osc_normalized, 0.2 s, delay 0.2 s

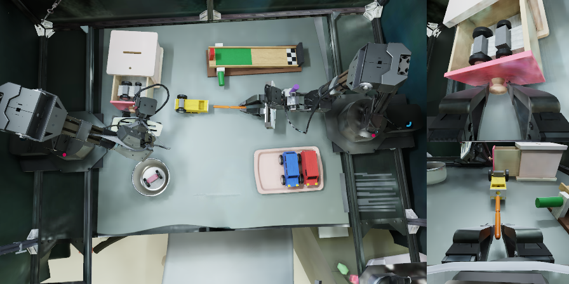R 77 -90 37, 10 94 -34, 100 -10 1, 7. L 81 274 57, 74 28 -61, -8 -86 -49, 23. Camera -213 25 1029, 18 -1 -98, -6 -100 0

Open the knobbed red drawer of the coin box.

[0.000, 0.000, 0.000, 0.000, 0.000, 0.000, 1.00, -0.001, 0.006, -0.005, -0.004, 0.000, -0.001, -0.57]
